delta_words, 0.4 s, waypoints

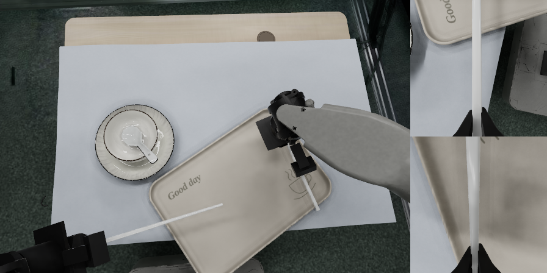R 224 630 155, 26 96 10, -89 28 -35, 5. L -156 544 -77, 48 87 14, 29 -1 -96, 6. Camera 671, 7 97 22, 100 -7 0

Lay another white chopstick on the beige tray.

R left 1 down 13 away 1 tipaway 0 close 5 L left 1 up 1 away 1 tipaway 0 close 6
